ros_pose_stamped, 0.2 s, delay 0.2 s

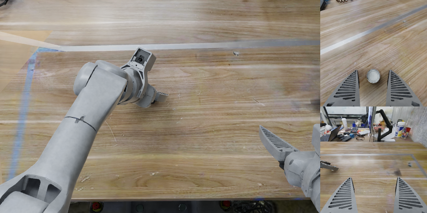R 373 -272 227, 78 -1 -63, 0 -100 1, 118. L 584 31 34, 43 -25 -86, -50 -87 0, 83. Camera 39 12 1002, 46 -1 -89, -1 -100 0
right_pose: {position: {x: 0.3734, y: -0.2719, z: 0.2266}, orientation: {x: 0.902, y: 0.003, z: 0.431, w: 0.006}}
right_gripper: {position: 0.1185}
left_pose: {position: {x: 0.5843, y: 0.0306, z: 0.0335}, orientation: {x: 0.933, y: -0.248, z: 0.251, w: 0.069}}
left_gripper: {position: 0.0831}

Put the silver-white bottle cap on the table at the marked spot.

left_pose: {position: {x: 0.5850, y: 0.0305, z: 0.0257}, orientation: {x: 0.933, y: -0.248, z: 0.251, w: 0.068}}
left_gripper: {position: 0.0634}
